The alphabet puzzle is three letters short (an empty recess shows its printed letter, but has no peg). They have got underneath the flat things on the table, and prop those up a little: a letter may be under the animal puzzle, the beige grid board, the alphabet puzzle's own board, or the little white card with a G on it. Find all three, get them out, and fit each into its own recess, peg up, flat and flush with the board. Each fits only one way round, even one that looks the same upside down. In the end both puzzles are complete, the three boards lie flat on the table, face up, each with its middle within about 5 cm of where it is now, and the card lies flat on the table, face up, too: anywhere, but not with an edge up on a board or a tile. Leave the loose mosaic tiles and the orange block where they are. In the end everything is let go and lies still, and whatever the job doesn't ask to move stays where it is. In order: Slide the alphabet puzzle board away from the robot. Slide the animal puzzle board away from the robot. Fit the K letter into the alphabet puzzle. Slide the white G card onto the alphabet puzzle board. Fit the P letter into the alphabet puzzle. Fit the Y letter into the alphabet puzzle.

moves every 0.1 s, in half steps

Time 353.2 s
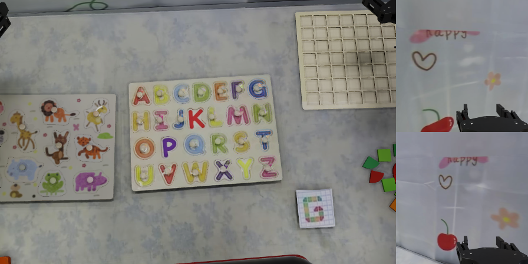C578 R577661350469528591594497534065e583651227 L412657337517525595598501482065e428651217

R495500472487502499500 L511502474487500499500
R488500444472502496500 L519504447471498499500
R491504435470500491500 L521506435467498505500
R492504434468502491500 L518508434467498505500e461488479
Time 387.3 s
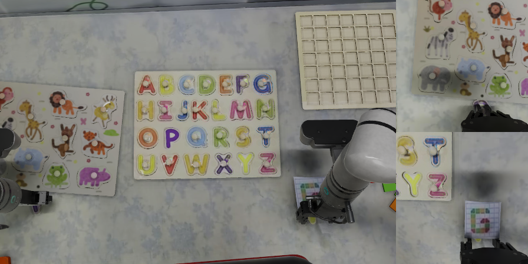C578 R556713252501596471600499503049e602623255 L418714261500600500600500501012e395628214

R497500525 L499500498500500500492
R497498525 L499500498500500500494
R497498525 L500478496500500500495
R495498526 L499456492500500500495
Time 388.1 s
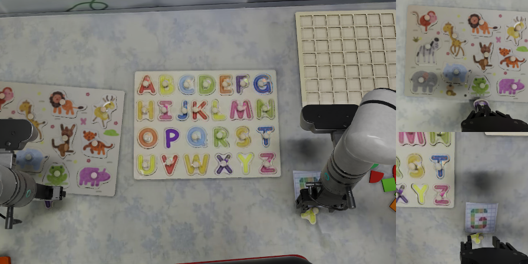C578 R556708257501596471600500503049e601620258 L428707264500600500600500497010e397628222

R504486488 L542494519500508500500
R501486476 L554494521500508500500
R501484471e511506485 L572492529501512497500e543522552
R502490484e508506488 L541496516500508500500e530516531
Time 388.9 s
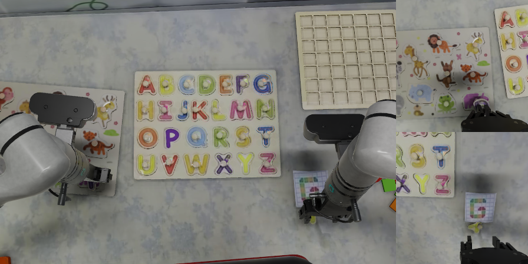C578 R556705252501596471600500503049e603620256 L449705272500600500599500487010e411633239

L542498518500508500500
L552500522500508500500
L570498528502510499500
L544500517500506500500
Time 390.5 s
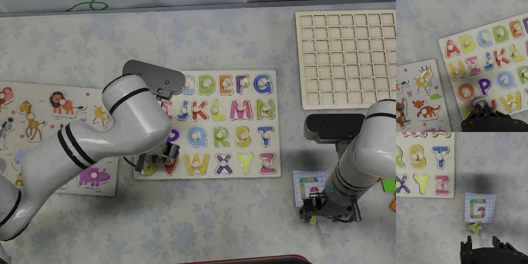C578 R556705252501596471600500503049e603620256 L479707284500600500596500472010e436631256

L516500507
L516500507500502500500
L510500504
L505498502e496492506
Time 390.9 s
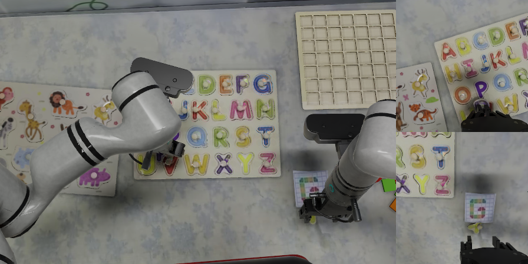C578 R556705252501596471600500503049e603620256 L482707285500600500596500471010e438630257

Le493492505
hold
hold
hold
L507506517
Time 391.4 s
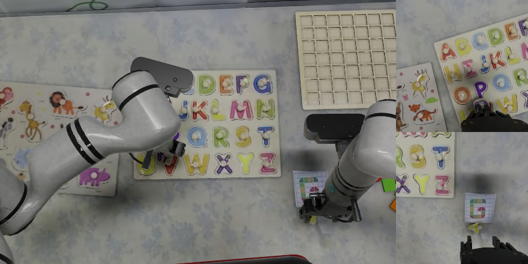C578 R556705252501596471600500503049e603620256 L482707286500600500596500471010e439629258

L512512530500502500500
L517510530
L516506524
L514504518
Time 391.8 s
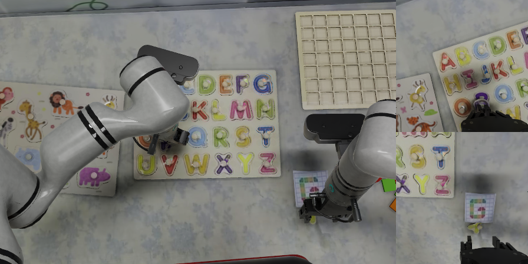C578 R556705252501596471600500503049e603620256 L484709292499600500595501470010e443627260

L512504514
L511504511e504486509
L508508503e499488507
L501510502
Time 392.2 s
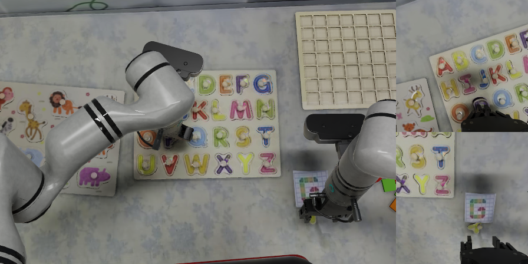C578 R556705252501596471600500503049e603620256 L485711293500600500595500470010e444625261

L498514501
L500512500
L499506498
hold
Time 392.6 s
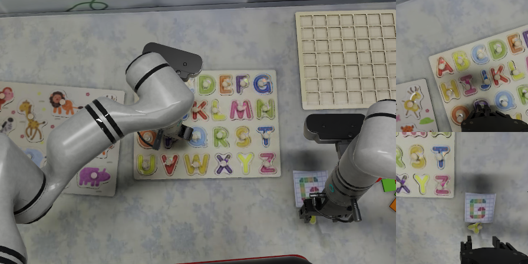C578 R556705252501596471600500503049e603620256 L485712294500600500595500470010e445626261

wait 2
L499504498
L501506497
L501508497
L499508498
L499506498
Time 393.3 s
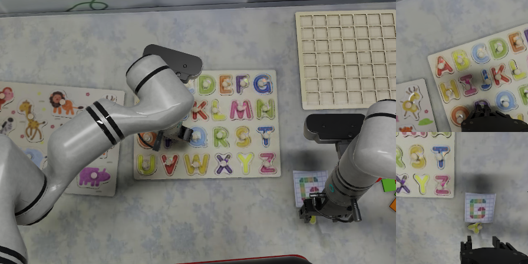C578 R556705252501596471600500503049e603620256 L485713293500600500595500470010e445626260

hold
L500502500499500498514
L500502500499500498509
L500502500500500500505
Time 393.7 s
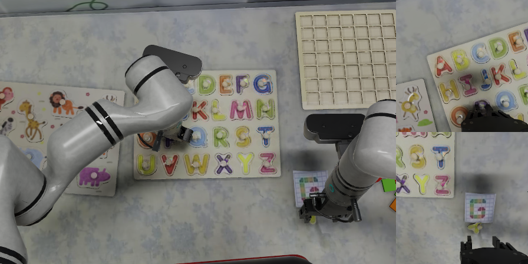C578 R556705252501596471600500503049e603620256 L485714293500600500595500469019e444626260

hold
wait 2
L500482500
L500466500
L495468489
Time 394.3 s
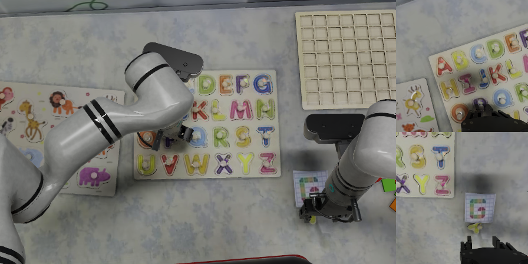C578 R556705252501596471600500503049e603620256 L485711293500600500595500469019e444625261

L492480480e474490504
L488490477e473492502
L489490485
L492492486
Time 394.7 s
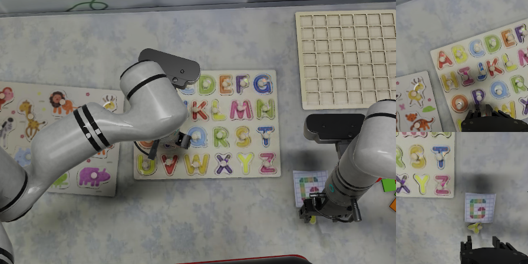C578 R556705252501596471600500503049e603620256 L484708289500600500595500469019e440624261

L492494486
L492494486
L490494487
L491496489
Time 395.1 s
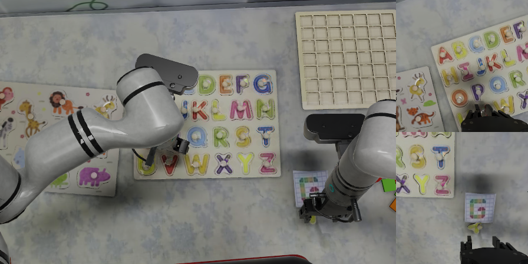C578 R556705252501596471600500503049e603620256 L483706286501600500595500469019e437624261

L493498494
L495500498
hold
hold
